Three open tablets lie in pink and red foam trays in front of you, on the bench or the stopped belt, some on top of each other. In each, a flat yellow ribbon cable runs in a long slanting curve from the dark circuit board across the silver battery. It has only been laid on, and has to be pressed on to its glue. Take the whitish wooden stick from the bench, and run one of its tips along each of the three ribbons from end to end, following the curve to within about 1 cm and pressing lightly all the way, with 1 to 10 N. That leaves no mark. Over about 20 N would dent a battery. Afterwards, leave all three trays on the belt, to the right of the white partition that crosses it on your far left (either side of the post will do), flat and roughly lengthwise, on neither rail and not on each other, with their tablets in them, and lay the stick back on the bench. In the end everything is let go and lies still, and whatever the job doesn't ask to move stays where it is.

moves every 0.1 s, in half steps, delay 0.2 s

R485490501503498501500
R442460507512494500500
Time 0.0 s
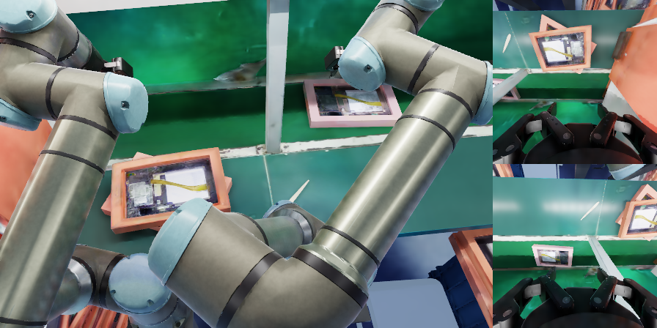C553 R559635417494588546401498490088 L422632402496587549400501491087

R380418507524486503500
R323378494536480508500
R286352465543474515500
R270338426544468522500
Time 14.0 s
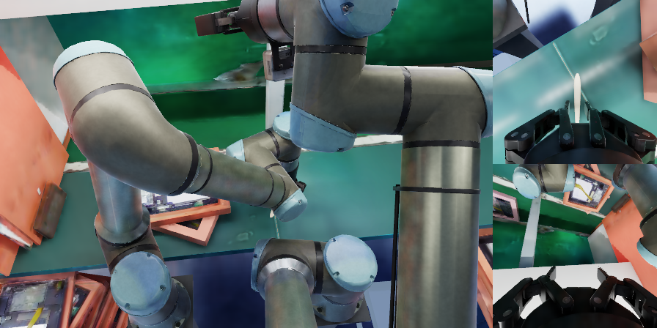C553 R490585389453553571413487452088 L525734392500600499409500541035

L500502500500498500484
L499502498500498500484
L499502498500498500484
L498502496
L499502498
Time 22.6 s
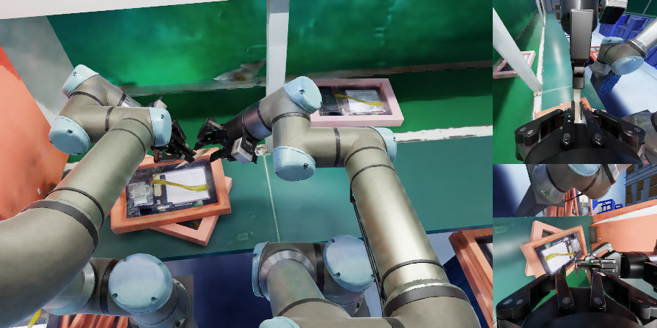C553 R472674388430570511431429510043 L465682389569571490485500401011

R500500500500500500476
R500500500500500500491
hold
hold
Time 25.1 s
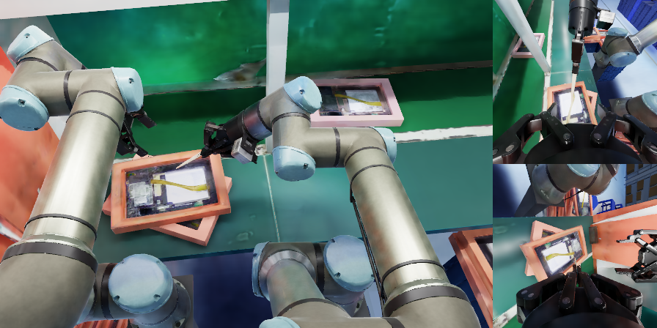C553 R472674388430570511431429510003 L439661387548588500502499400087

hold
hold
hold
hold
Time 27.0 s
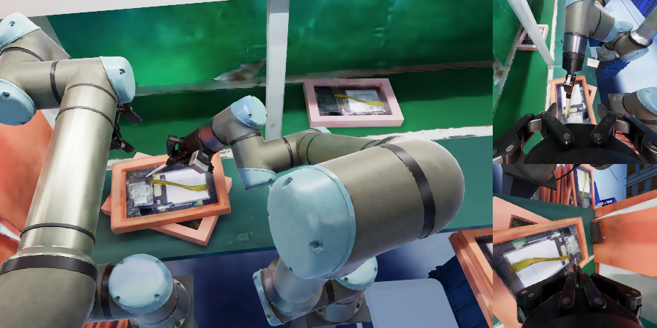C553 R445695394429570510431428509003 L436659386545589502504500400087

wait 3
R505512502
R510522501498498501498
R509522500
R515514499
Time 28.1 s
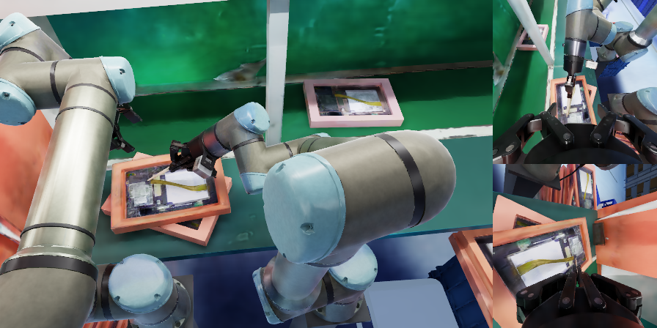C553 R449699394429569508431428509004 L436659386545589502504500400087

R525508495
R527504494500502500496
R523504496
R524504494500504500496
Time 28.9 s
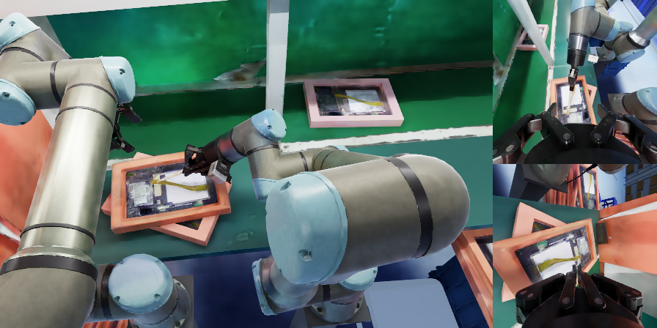C553 R457700392429569511431428511005 L436659386545589502504500400087

R523502492
R523502492499506498496
R525502491499508498496
R522502490500506500496
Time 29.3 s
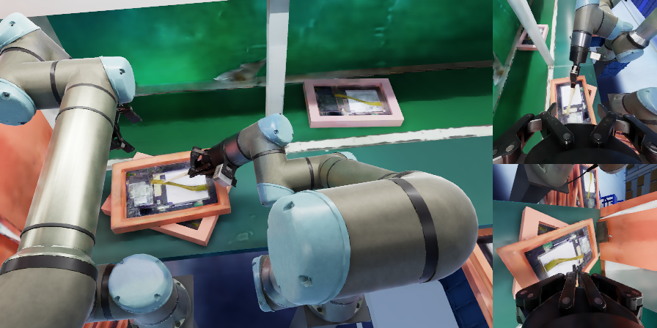C553 R461700391429569513432428513005 L436659386545589502504500400087

R522504490500506500496
R525504488500506500496
R522502490499506498496
R523502492
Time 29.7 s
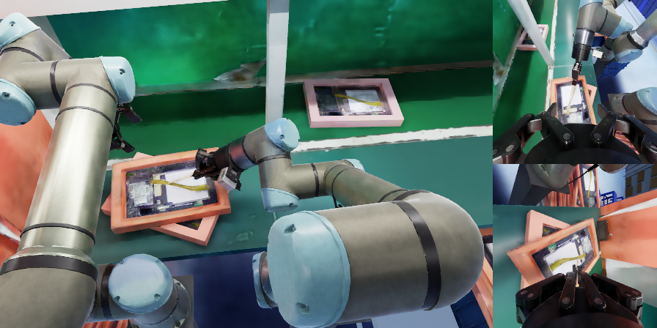C553 R465700389429569516433428515005 L436659386545589502504500400087

R525502491499502498496
R521502493
R521502493500500500496
R525504495498496501496
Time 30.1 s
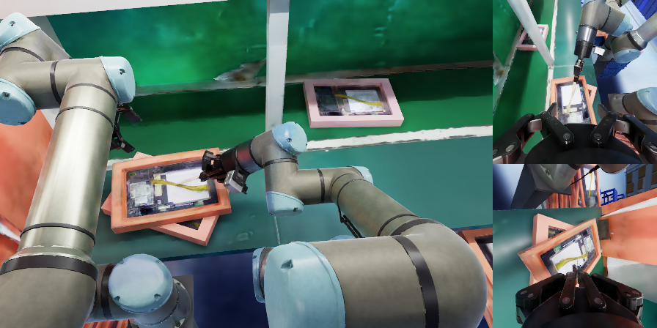C553 R469700388430570517432428517005 L436659386545589502504500400087

R523504496
R522502499500494500496
R525500500500490500496
R525500500500492500496
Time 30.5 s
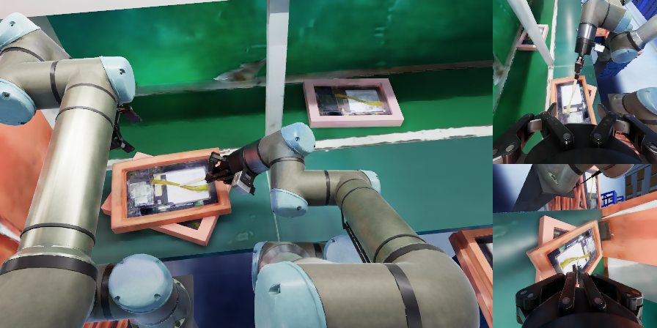C553 R473700387430569515433428516005 L436659386545589502504500400087

R524502503500488500496
R525502504502486499496
R523500505500486500496
R523500508499488498496
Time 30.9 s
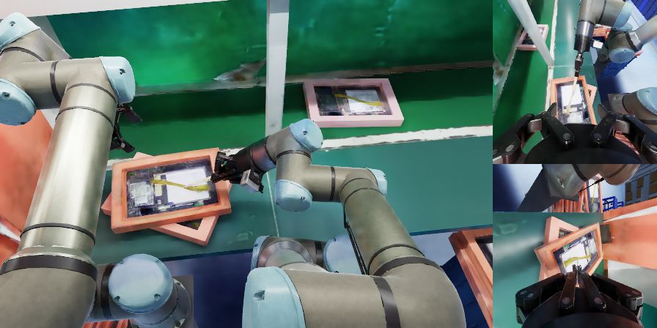C553 R477700387429569511432428511005 L436659386545589502504500400087

R526502511499484498496
R525502512499486498496
R525502512500484500496
R525502512500484500496
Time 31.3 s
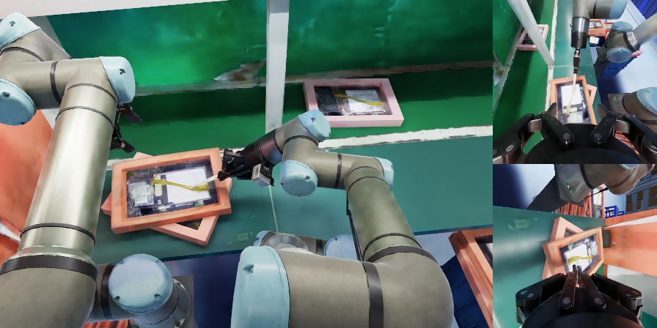C553 R481700389428569504431428504005 L436659386545589502504500400087

R525502512500484500496
R523502513499486498496
R525502516499486498496
R524502514500488500496
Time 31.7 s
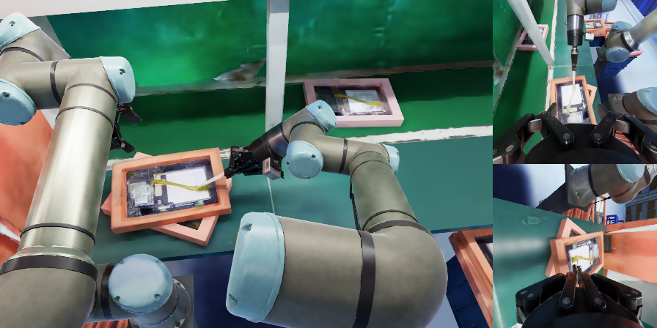C553 R486700391428569497431428497004 L436659386545589502504500400087

R525502512500490500496
R527502508500494500496
R523502508
R523502505
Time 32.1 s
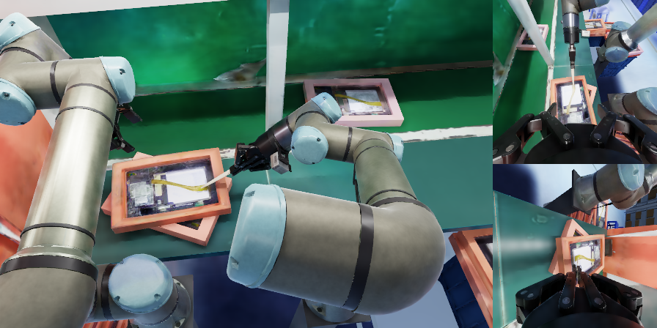C553 R489700393428569492431428493004 L436659386545589502504500400087

R526500506
R523500505
R513486502
R503472501
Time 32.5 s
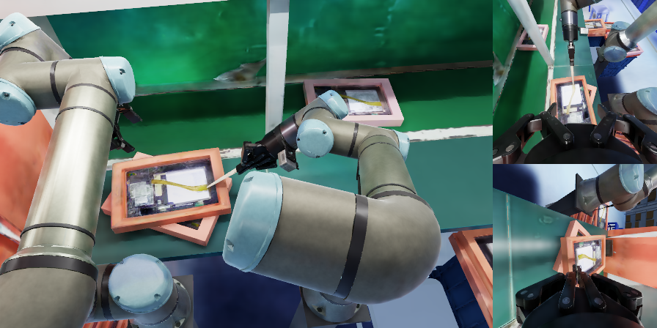C553 R494700394428569491431428492004 L436659386545589502504500400087

R535452497501506497496
R567446493502512495500
R595438491501518493500
R597436490500520491500
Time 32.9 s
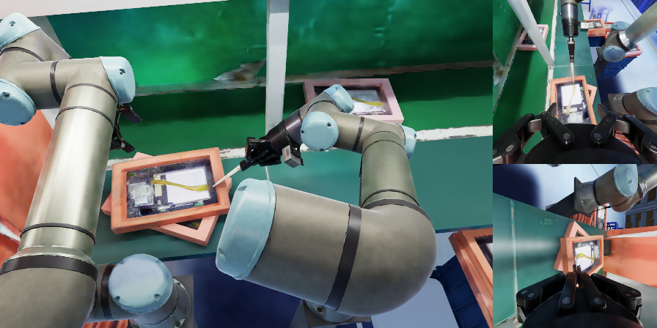C553 R498695394429570493431428494003 L436659386545589502504500400087

R602434490500520491498
R602434490502520492498
R565458494502512495498
R526482497501506497498
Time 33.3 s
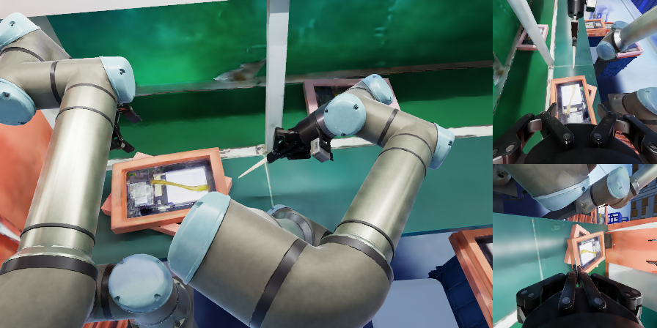C553 R516683392432573501427432503003 L436659386545589502504500400087

hold
hold
hold
L504506498498500501500
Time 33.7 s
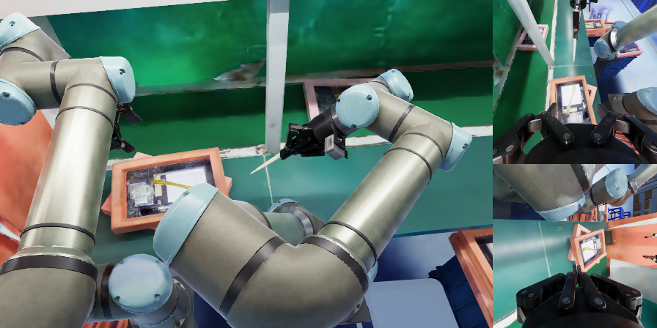C553 R521679391433574504426433505003 L436659386545589502504500400087

L512526493494500506500
L524552485491500512500
L533578477487498518500
L538598470487496521500
L540614464487494526500
L537624459490492528500
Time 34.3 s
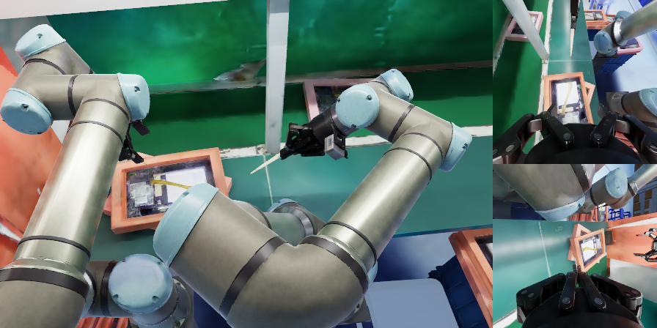C553 R521679391433575504426433505003 L440669383538592497506494400087

L531628458494492531500
L523628460499492530500
L516620464503492530500
L510610469506490527500
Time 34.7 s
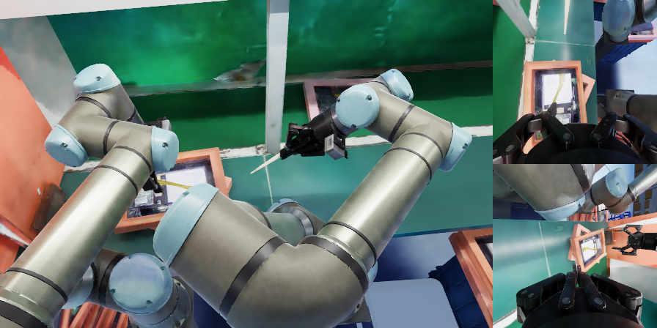C553 R521679391433575504426433505003 L446692376521598492512490401087

L504596475508490523500
L501582481510492518500
L500560488509496513500
L499536494507498508500
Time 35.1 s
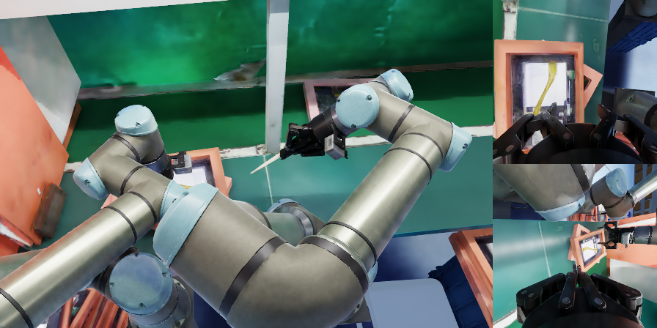C553 R521679391433574504426433505003 L448712370505600497519496402087

L499516498
L500504500
hold
hold
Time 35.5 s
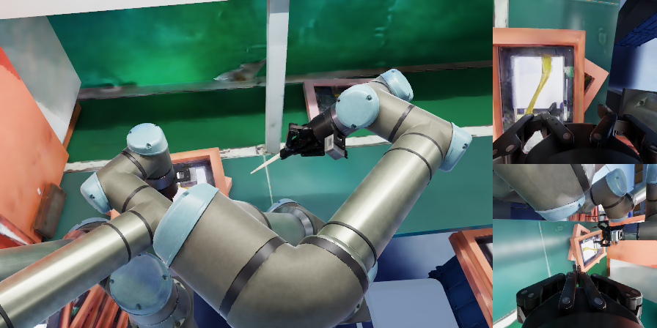C553 R521679391433574504426433505003 L448718369500600500521500402087

hold
L503500496500500500462
L503500494500500500462
L502500495500500500460
L498500496500500500460
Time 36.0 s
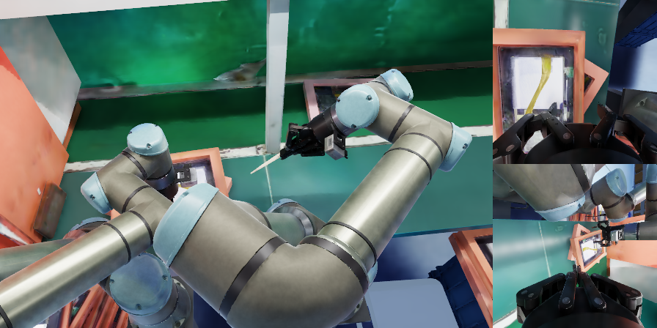C553 R521679391433574504426433505003 L448718369500600500521500402079

L499502498500500500460
L499502498500500500460
L500502500498500501468
L500500500500500500475
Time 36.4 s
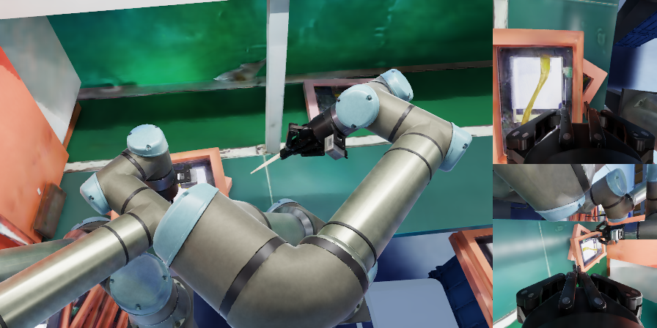C553 R521679391433574504426433505003 L448718368500600500521500402025

L500500500500500500475
L500500500500500500475
hold
hold
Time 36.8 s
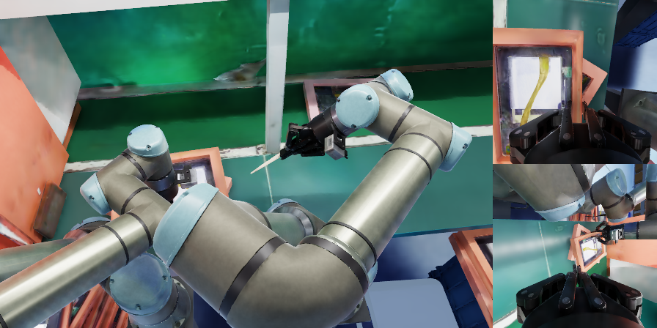C553 R521679391433574504426433505003 L448718368500600500521500402025

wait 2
L500492500
L500484500
L502458512502502499490
L506440527502504499490
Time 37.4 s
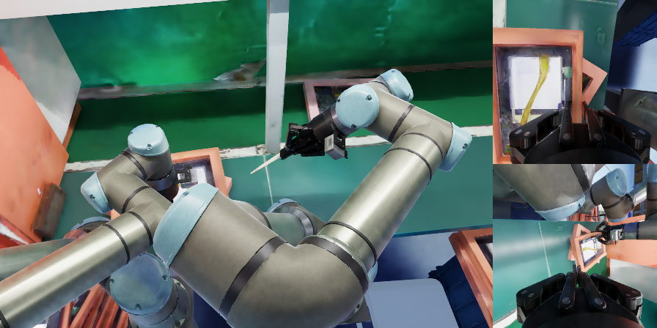C553 R521679391433574504426433505003 L448717368499600500521500402024

L504452523
L500480509
hold
hold
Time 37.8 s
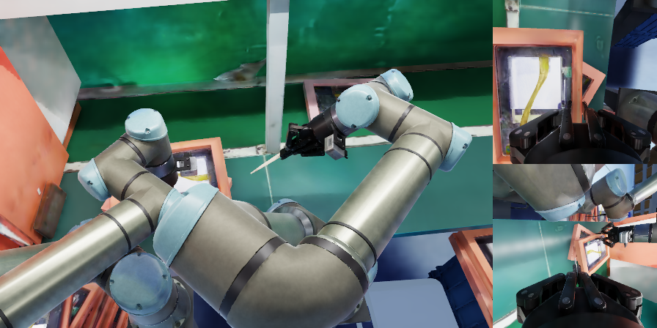C553 R521679391433574504426433505003 L449710371500600500519500402024

hold
L502496508
L511486524
L524470553500502500490
L535460581
L543458611500504500490
